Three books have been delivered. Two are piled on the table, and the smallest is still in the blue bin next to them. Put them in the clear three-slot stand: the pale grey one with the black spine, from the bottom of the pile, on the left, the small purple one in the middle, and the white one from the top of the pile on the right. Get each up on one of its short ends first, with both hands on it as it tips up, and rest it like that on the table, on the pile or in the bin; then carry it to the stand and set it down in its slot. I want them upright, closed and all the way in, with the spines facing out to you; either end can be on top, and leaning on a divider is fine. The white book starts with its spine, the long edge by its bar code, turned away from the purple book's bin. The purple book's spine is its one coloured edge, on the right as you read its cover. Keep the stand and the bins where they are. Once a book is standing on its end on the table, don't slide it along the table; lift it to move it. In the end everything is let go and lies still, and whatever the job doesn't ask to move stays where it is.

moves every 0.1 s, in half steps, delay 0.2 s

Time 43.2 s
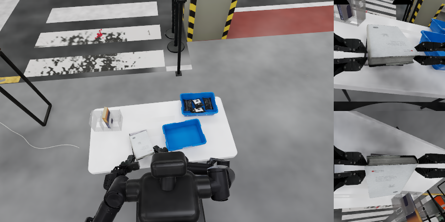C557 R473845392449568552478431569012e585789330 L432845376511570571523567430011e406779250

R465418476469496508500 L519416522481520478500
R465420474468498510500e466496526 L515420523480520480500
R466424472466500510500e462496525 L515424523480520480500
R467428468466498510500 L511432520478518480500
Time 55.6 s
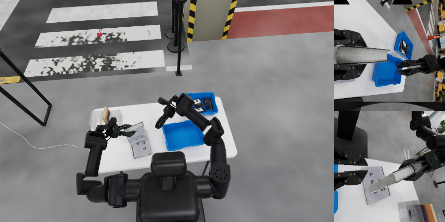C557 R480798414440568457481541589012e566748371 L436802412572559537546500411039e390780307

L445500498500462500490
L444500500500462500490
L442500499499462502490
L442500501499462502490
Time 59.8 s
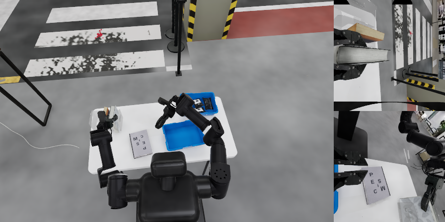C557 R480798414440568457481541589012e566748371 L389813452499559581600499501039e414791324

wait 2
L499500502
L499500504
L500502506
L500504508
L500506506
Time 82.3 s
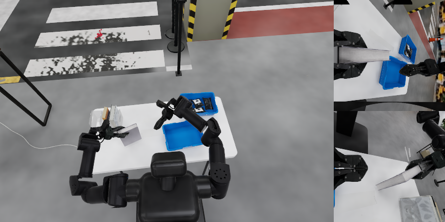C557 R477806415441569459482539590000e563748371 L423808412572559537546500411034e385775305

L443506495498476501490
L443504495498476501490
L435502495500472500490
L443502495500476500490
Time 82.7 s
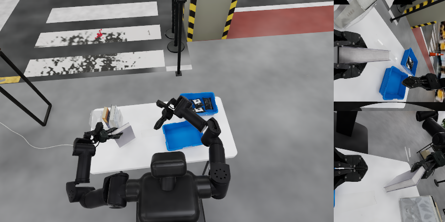C557 R477806415441569459482539590000e563748371 L411809412564559549561500421034e384775298

L446504494498476499490
L436502498500472500490
L445502498500476500490
L443504495500476500490
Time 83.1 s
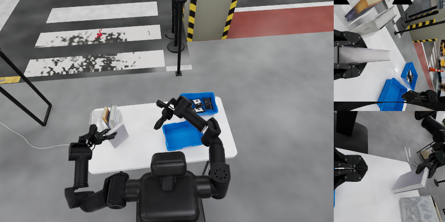C557 R477806415441569459482539590000e563748371 L399809412553559561575500434034e384776292

L435504495500472500490
L443504495498476499490
L445500496500476500490
L435500497499472502490
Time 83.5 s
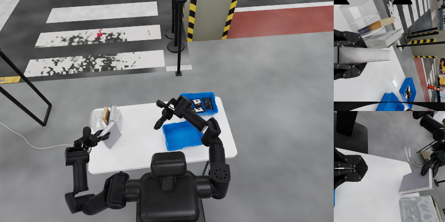C557 R477806415441569459482539590000e563748371 L386809412541559570586499450034e386778288

L443504495499476502490
L445502498500476500490
L435502497500472500490
L443500497500476500490
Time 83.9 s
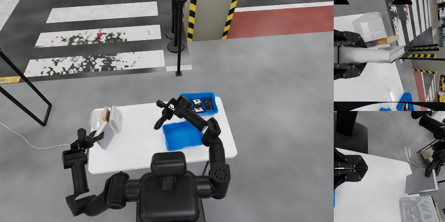C557 R477806415441569459482539590000e563748371 L374809412527559576594500466034e388780287

L444496500500476500490
L434498501500472500490
L446496500502478501490
L453500514500480500490
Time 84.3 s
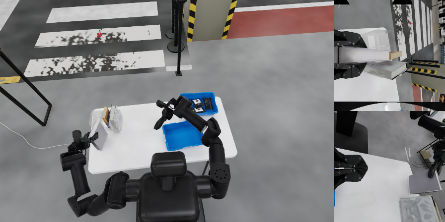C557 R477806415441569459482539590000e563748371 L361810411512560579599500485034e390782287

L451504530500478500490
L469502554500486500490
L490504568
L499502558
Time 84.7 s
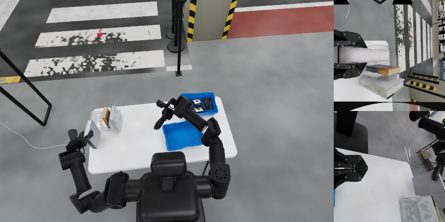C557 R477806415441569459482539590000e563748371 L350810415499559580600500501034e391784293

L497502557
L499504566
L502504563
L500502562
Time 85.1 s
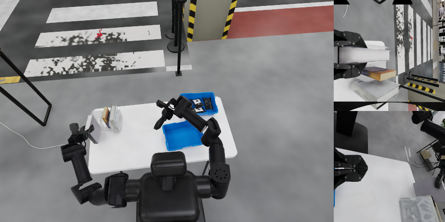C557 R477806415441569459482539590000e563748371 L349810428499560580600499502034e390781304

L499504560
L500500554
L498500532
L499500527
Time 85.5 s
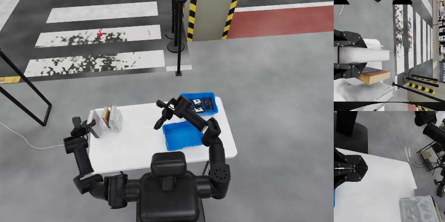C557 R477806415441569459482539590000e563748371 L350811440499560580600499501034e390778315

L499504527
L501502527
L501502521
L502502517
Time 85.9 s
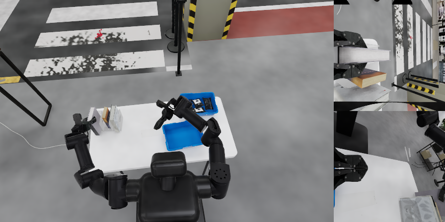C557 R477806415441569459482539590000e563748371 L349811446499560580600500501034e390775321

L502502515
L502502515
L502502515
L502500517
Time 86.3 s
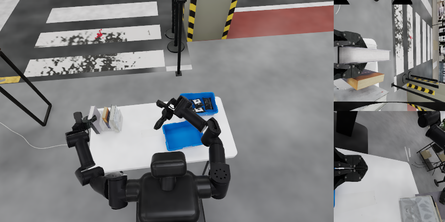C557 R477806415441569459482539590000e563748371 L349811449499560580600500502034e391774324

L501500511
L501500502
hold
hold
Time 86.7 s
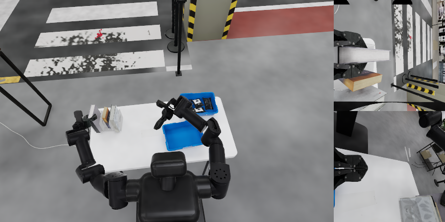C557 R477806415441569459482539590000e563748371 L349811452499560580600500502034e392772327

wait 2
L501504502
L501506504
L501508504
L501508504
L501508502
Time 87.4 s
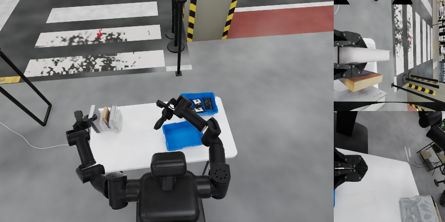C557 R477806415441569459482539590000e563748371 L349812452499560580600500501034e392772327

L501508502
L499506502
L500508500
L499506502
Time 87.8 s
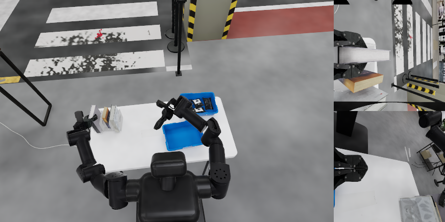C557 R477806415441569459482539590000e563748371 L349813452499560580600500501034e392772328

L500506500
hold
hold
hold
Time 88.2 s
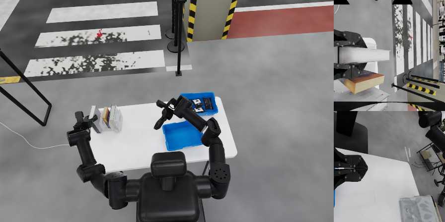C557 R477806415441569459482539590000e563748371 L349815452499560580600500501034e392772328

hold
L501502502
hold
L499504502
hold
L499502502500500500516
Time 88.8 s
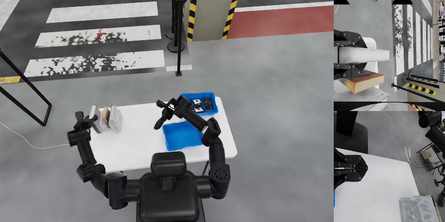C557 R477806415441569459482539590000e563748371 L349815452499560580600500501034e392772328

L502502501500500500516
L502502501500500500514
L501506498500500500507
L501506498
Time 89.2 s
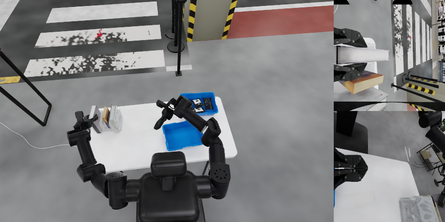C557 R477806415441569459482539590000e563748371 L349814453499559581600500501045e392772328

L499506498
L501504498
hold
hold
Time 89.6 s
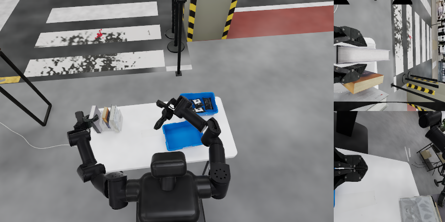C557 R477806415441569459482539590000e563748371 L349815453499559581600500501049e393772328

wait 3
L500492492
L499482481
L498464462
L498448446
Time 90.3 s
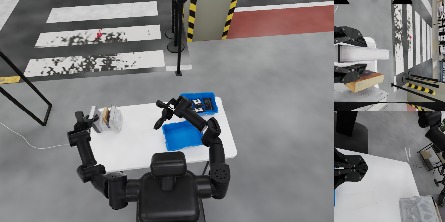C557 R477806415441569459482539590000e563748371 L350815452499559581600500501049e393773328

L496440437
L497438435
L501432436
L502428438
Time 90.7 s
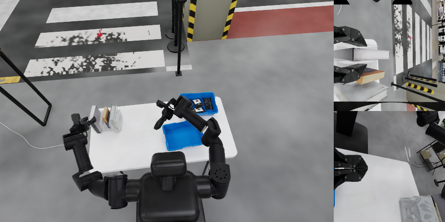C557 R477806415441569459482539590000e563748371 L350804441499559580600499501049e389776316

L500426444
L502426447
L500442461
L500460475
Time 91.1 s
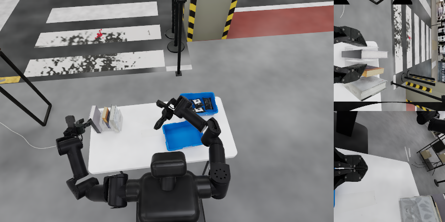C557 R477806415441569459482539590000e563748371 L350791428499559580600499501049e385775308

L501484488
L501494496
hold
hold
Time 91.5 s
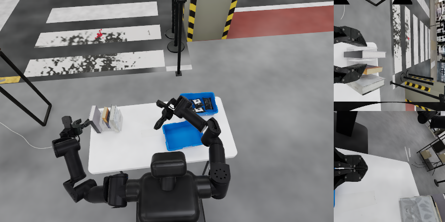C557 R477806415441569459482539590000e563748371 L350784424499559581600500501049e384774305

hold
hold
hold
hold
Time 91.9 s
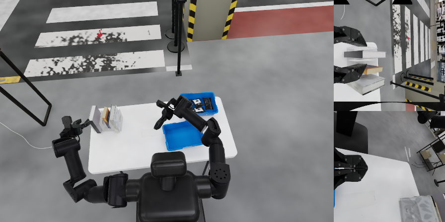C557 R477806415441569459482539590000e563748371 L350784424499559581600500501049e384774305

hold
hold
hold
hold
